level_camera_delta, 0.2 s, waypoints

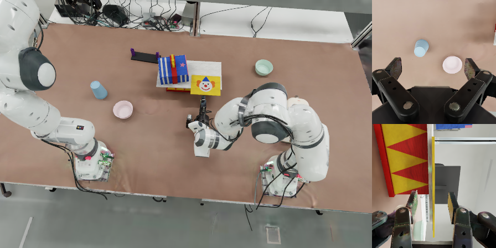R 120 1072 630, 5 0 100, 0 -100 0, 40. L -437 688 852, -2 100 -1, 99 2 -14, 85. Camera 1190, 2 92 40, 100 -2 0

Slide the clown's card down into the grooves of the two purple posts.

R501499513500500500499
